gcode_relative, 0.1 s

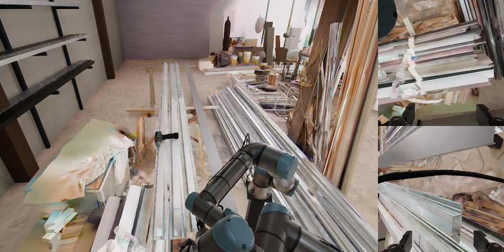R 340 124 972, 31 -74 -60, -24 55 -80, 88. L 372 442 1188, 51 -1 -86, 0 100 -2, 88. Camera 255 727 1855, 19 -85 -49, -98 -21 0

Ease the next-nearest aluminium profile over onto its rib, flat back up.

T1 G91 G1 X1.0 Y-2.7 Z-4.7 A-2.3 B-0.9 C0.1 S87.5
T2 G91 G1 X0.0 Y0.0 Z0.0 A0.0 B0.0 C0.0 S87.6
